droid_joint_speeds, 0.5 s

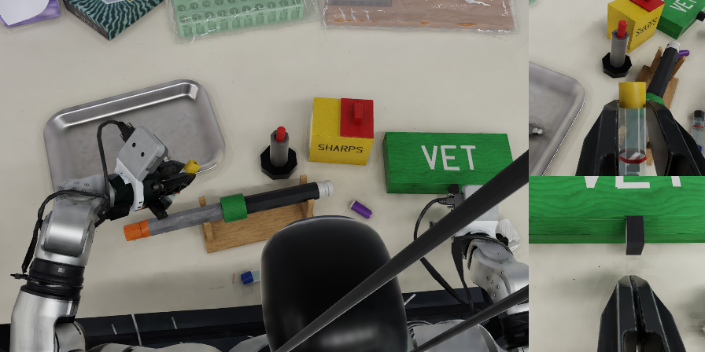R joints 8 -44 -13 -22 58 44 -15, 275 -288 30, 79 -9 -61, -12 -99 -1, 0. L joints -37 72 -7 -7 -57 45 -50, 319 145 173, 45 -76 -48, -83 -55 9, 18. Camera -104 74 908, 48 -5 -87, -11 -99 0

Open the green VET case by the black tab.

[0.00, -0.01, 0.00, -0.01, 0.01, 0.01, -0.01, 1.00, 0.00, 0.00, 0.00, 0.00, 0.00, 0.00, 0.00, 1.00]
